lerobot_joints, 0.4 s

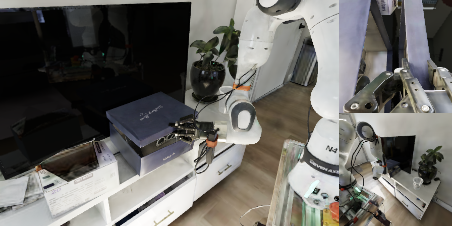R joints -36 40 14 -148 133 93 -102, 510 22 384, 92 39 -4, 3 2 100, 28. Camera 164 679 918, 41 -75 -53, -86 -50 5
{"j1.pos": -35.9, "j2.pos": 39.7, "j3.pos": 13.6, "j4.pos": -148.3, "j5.pos": 132.6, "j6.pos": 93.4, "j7.pos": -102.1, "grip.pos": 32}

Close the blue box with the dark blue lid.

{"j1.pos": -35.2, "j2.pos": 41.0, "j3.pos": 13.7, "j4.pos": -147.4, "j5.pos": 134.0, "j6.pos": 93.3, "j7.pos": -103.1, "grip.pos": 0}
